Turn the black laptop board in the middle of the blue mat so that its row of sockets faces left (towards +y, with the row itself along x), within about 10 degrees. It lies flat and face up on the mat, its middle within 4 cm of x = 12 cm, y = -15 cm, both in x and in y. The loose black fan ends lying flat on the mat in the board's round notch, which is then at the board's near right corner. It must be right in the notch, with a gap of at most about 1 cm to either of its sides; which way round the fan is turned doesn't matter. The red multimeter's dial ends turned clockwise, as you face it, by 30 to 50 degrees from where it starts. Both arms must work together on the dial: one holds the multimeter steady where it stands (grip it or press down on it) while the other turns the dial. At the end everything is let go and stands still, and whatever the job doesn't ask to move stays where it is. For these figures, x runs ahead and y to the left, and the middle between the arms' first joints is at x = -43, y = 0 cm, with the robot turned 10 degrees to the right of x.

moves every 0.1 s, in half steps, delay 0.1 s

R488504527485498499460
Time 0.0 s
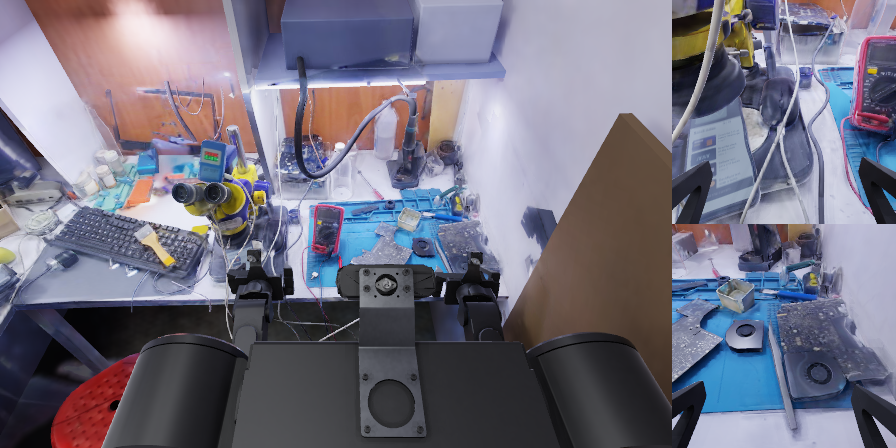C547 R571694395503535594600500497099e577692276 L454690398499532595600500502099e444692277

R479504557470496500460
R482482560487496500460
R478490559485496499460
R471526550464496499460
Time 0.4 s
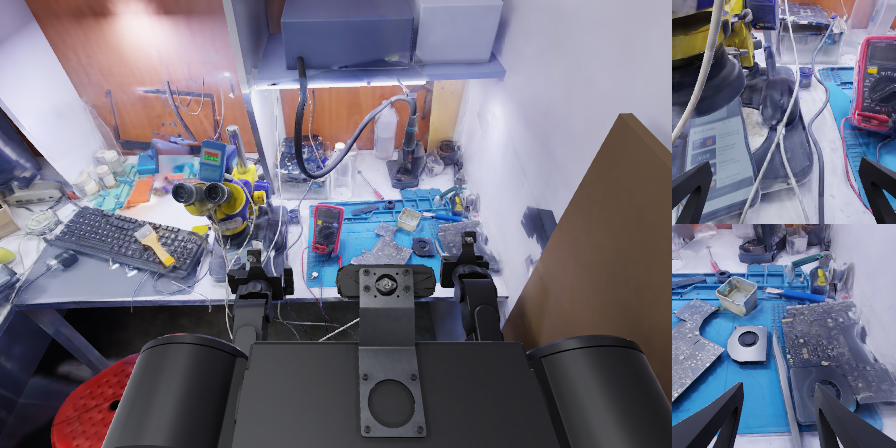C547 R569693403502548588600499498039e577692287 L454690398499532595600500502099e444692277

R474512549479496500470
R473498560484496501490
R470530552466494500500
R473522547477494501500
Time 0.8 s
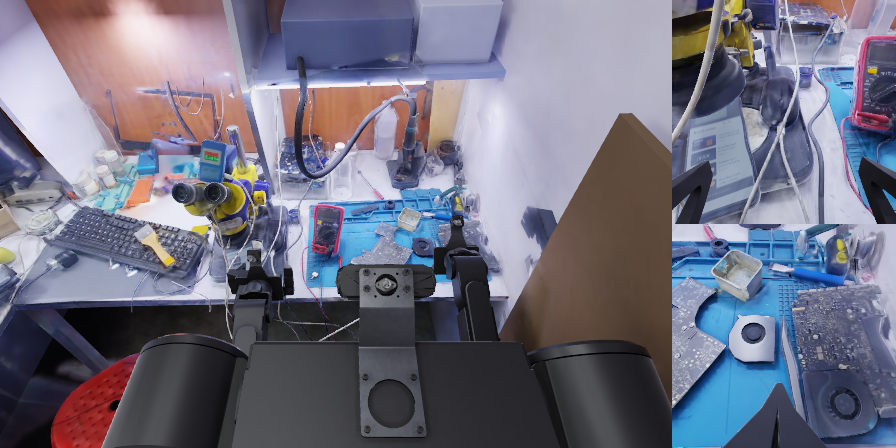C547 R566697411501565576600499500000e577690300 L454690398499532595600500502099e444692277

R474510549484496501500
R476530537475496500500
R471534541473494499500
R479510532488496501500
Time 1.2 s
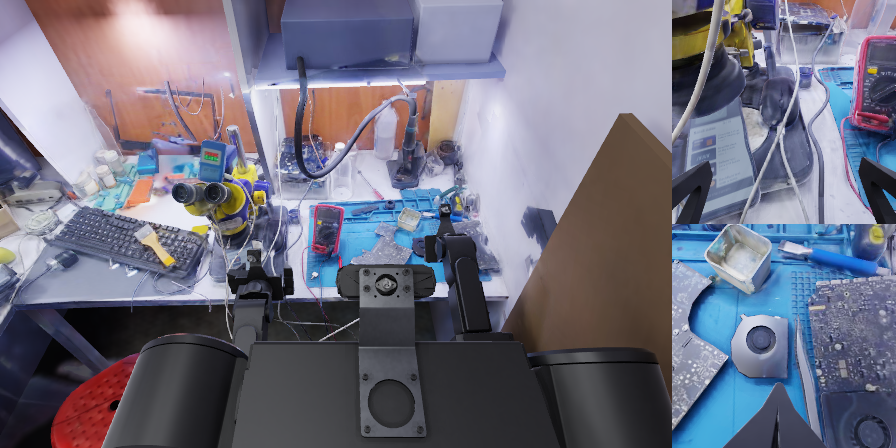C547 R562702419499576565600499502000e575687313 L454690398499532595600500502099e444692277

R483512523488498501500
R482522517484498501500
R481516524487496500500e502482539
R481504524491496500500e504482536
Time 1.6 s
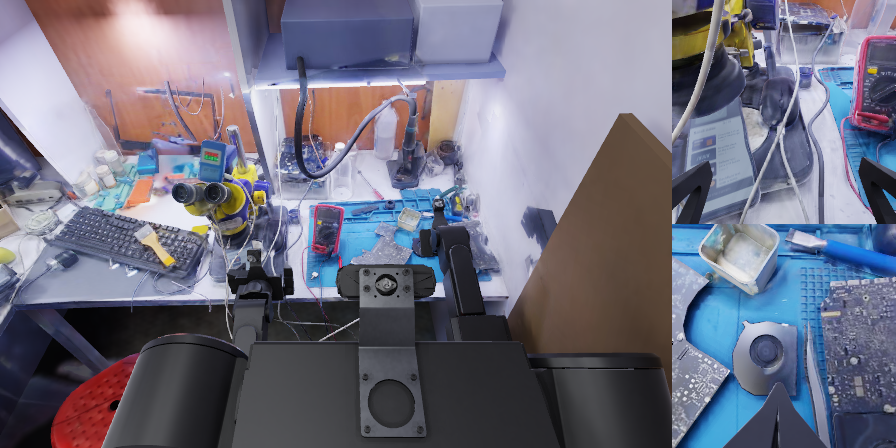C547 R560704423498582558600500503000e574684320 L454690398499532595600500502099e444692277

R488508519491496500500
R494512515490498502500
R494510515490498502500
R493506517493498501500
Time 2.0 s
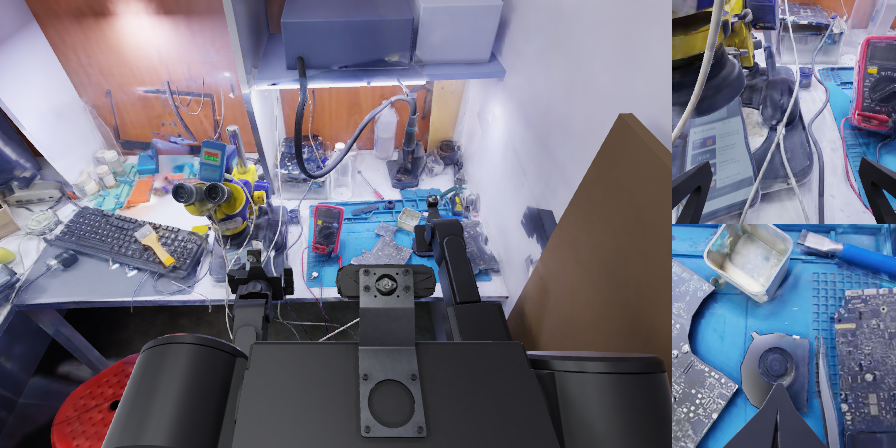C547 R558706426498585553600500504000e574682325 L454690398499532595600500502099e444692277

R493504512495498502500
R492502507
R493500505
R493498505
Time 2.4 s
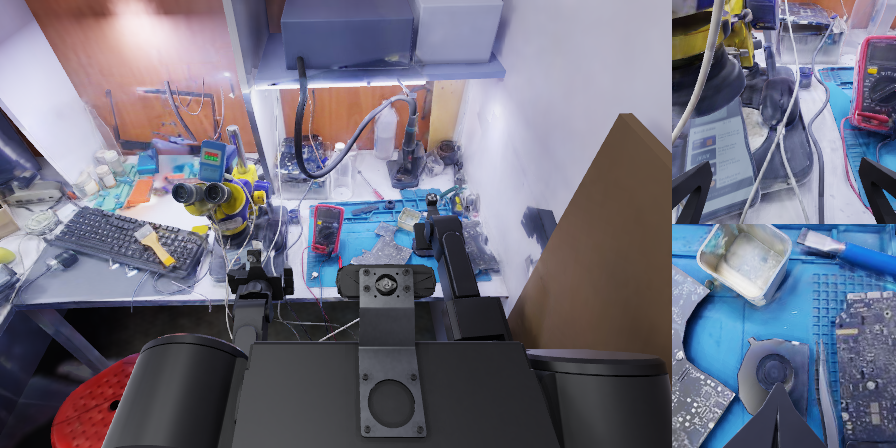C547 R558707428498586551600500504000e574681327 L454690398499532595600500502099e444692277

R493498505
R494498503
R495500502
R496502500
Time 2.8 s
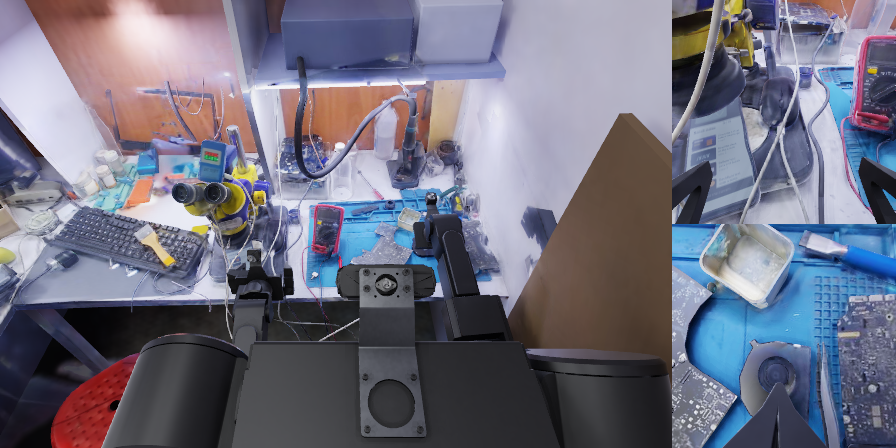C547 R558707428497586551600500505000e574680328 L454690398499532595600500502099e444692277

hold
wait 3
R497514494
R497528489
R498532487
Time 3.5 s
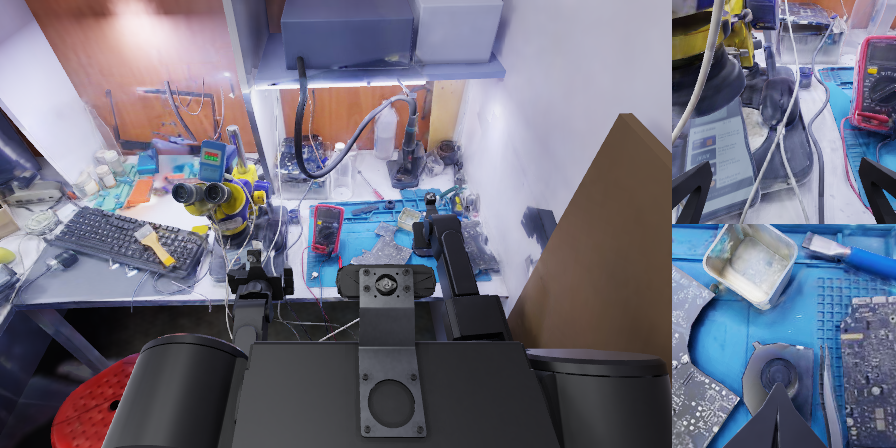C547 R557707429497586552600500505000e574680328 L454690398499532595600500502099e444692277

R499534484
R500530487
R501526489
R501522480
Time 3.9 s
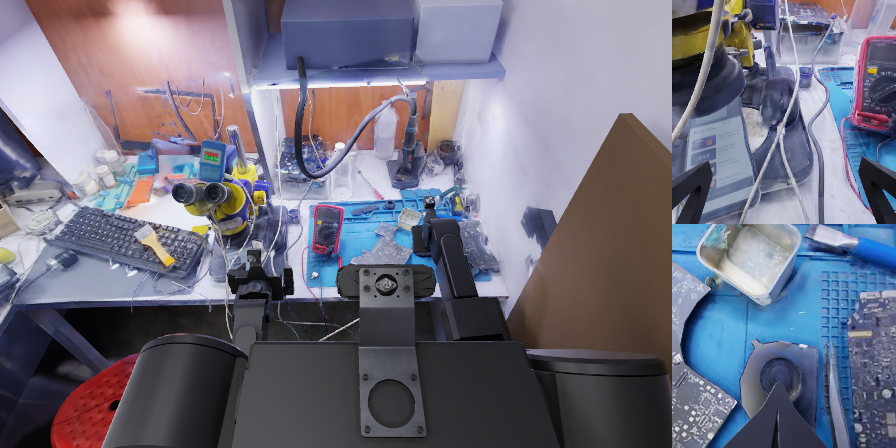C547 R557710428497586552600501505000e574681327 L454690398499532595600500502099e444692277

R503518470
R503514465
R504506466
R506506467e516512470
